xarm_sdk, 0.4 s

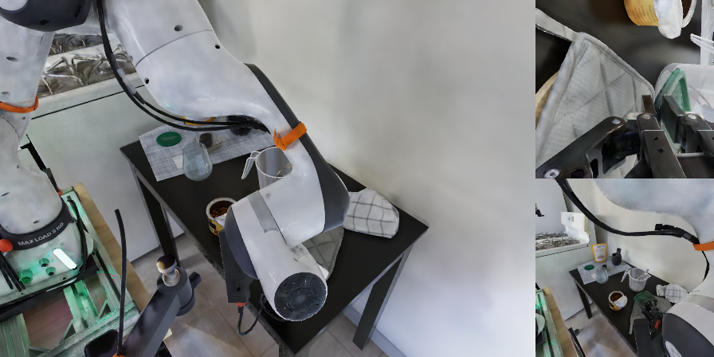R 388 -288 96, 40 69 -60, 29 53 80, 9. Camera 86 -670 691, 47 59 -66, 78 -63 -1
arm.set_servo_cartesian([387.8, -288.4, 96.2, 126.9, 0.6, 150.8])
arm.set_gripper_position(98)

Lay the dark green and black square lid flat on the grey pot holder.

arm.set_servo_cartesian([411.3, -318.0, 73.3, 123.2, -0.2, 150.0])
arm.set_gripper_position(0)
